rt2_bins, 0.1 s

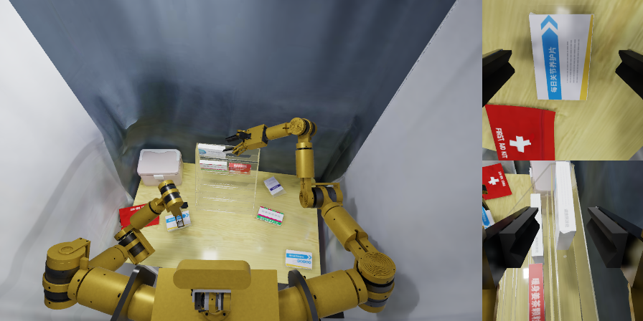R 618 4 388, 21 71 -67, 98 -17 13, 46. L 388 239 86, 4 2 -100, -96 -28 -4, 90. Camera -111 -49 1466, 52 -1 -86, 1 -100 2

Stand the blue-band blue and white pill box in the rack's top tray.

0 128 128 128 128 128 128 124 128 128 128 128 128 128 1
